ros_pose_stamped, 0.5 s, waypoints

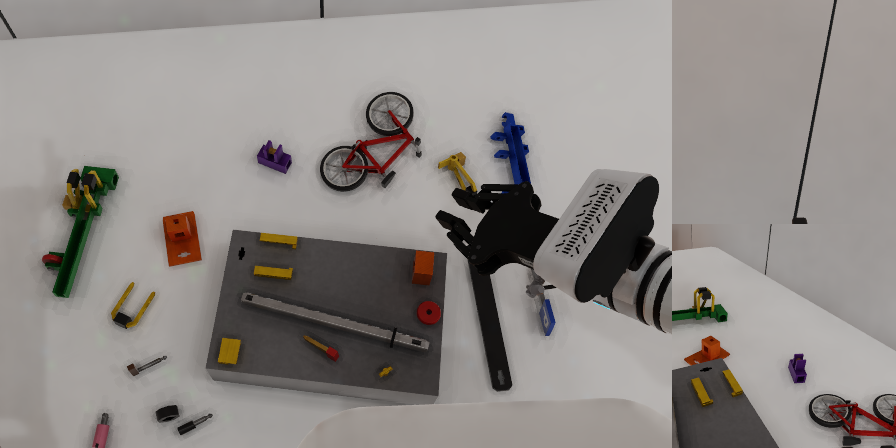R 384 -111 126, 63 55 -54, 73 -67 17, 20. L 493 354 185, 98 8 18, 4 -98 21, 62. Camera 87 33 753, 42 -4 -91, -10 -100 0
right_pose: {position: {x: 0.3838, y: -0.1115, z: 0.1258}, orientation: {x: -0.786, y: -0.389, z: -0.464, w: 0.122}}
right_gripper: {position: 0.0202}
left_pose: {position: {x: 0.4931, y: 0.3542, z: 0.1846}, orientation: {x: 0.632, y: 0.094, z: 0.767, w: 0.054}}
left_gripper: {position: 0.0620}

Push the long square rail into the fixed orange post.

right_pose: {position: {x: 0.2928, y: -0.0470, z: 0.0982}, orientation: {x: -0.767, y: -0.521, z: -0.310, w: 0.208}}
right_gripper: {position: 0.0193}
